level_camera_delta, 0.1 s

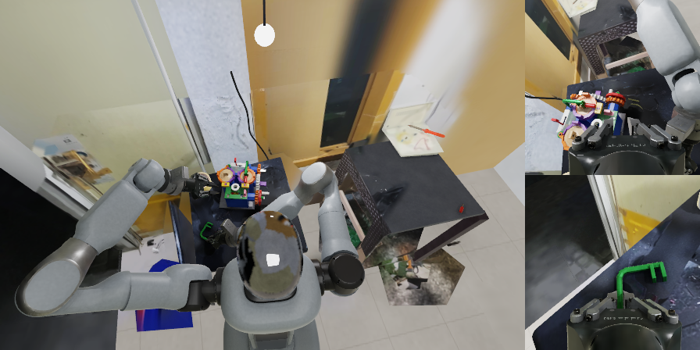R -280 1236 443, -70 68 21, 47 22 85, 10. L -192 910 522, 56 77 30, 16 25 -95, 23. Camera 1247, -2 84 54, 100 2 0

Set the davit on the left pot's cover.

R500473500500500500490 L500500500500500500499
